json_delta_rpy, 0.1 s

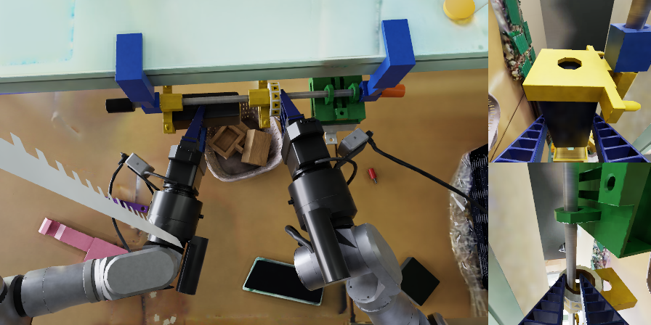R 515 -64 334, 97 20 -16, -17 0 -99, 21. L 501 80 285, 98 -18 1, -1 0 100, 53. Camera 253 2 924, 24 0 -97, 0 -100 0

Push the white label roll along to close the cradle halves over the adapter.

{"right": {"position": {"x": -0.2, "y": 4.2, "z": 0.5}, "rotation": {"roll": 0.2, "pitch": 0.1, "yaw": 0.0}, "grip": 0.20}, "left": {"grip": 0.11}}
